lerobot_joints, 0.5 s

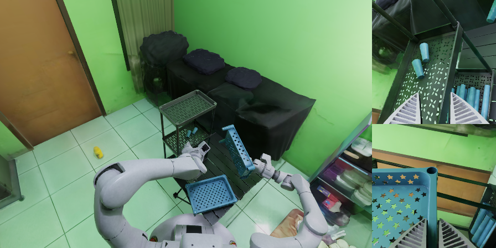R joints 2 -76 -64 -69 124 -59 56, 576 -230 212, 44 89 8, 21 -2 -98, 13. L joints -117 16 132 -126 -157 27 46, 538 47 318, 80 5 -60, -40 -70 -60, 39. Camera -125 59 1187, 70 2 -72, 5 -100 2
{"right_j1.pos": 1.9, "right_j2.pos": -76.0, "right_j3.pos": -63.9, "right_j4.pos": -69.3, "right_j5.pos": 124.4, "right_j6.pos": -58.7, "right_j7.pos": 56.2, "right_grip.pos": 11, "left_j1.pos": -117.1, "left_j2.pos": 15.9, "left_j3.pos": 132.5, "left_j4.pos": -126.1, "left_j5.pos": -156.8, "left_j6.pos": 26.6, "left_j7.pos": 45.8, "left_grip.pos": 33}

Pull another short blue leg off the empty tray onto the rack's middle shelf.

{"right_j1.pos": -2.2, "right_j2.pos": -81.3, "right_j3.pos": -64.0, "right_j4.pos": -74.9, "right_j5.pos": 123.8, "right_j6.pos": -56.6, "right_j7.pos": 59.9, "right_grip.pos": 0, "left_j1.pos": -118.6, "left_j2.pos": 17.6, "left_j3.pos": 133.0, "left_j4.pos": -133.9, "left_j5.pos": -153.0, "left_j6.pos": 18.8, "left_j7.pos": 43.7, "left_grip.pos": 34}
